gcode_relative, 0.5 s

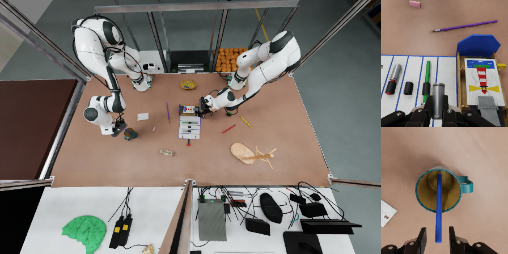R 549 -560 174, -13 -16 -98, 78 -63 0, 34. L 414 72 132, -2 -63 -78, -100 4 0, 17. Camera 859 38 1039, -33 -2 -94, 0 100 -2

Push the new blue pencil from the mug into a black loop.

T1 G91 G1 X-4.8 Y-6.2 Z-26.3 A-0.4 B0.8 C-0.6 S34.1
T2 G91 G1 X0.0 Y0.0 Z0.0 A0.0 B0.0 C0.0 S0.0
